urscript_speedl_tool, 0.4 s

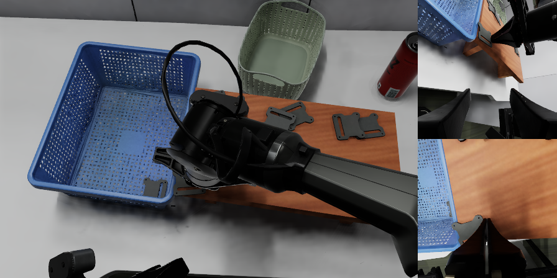R -3 559 244, 0 97 23, 97 5 -23, 0. L -56 545 97, 64 45 62, 58 -81 -2, 57. Camera 691, 0 88 48, 100 0 0

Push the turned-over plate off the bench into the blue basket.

speedl(in_tool([0.010, -0.084, 0.007, 0.10, 0.07, -0.26]), a=5) # right
rq_move(255) # right
speedl(in_tool([-0.003, -0.008, 0.003, 0.00, 0.01, -0.69]), a=5) # left
rq_move(108) # left
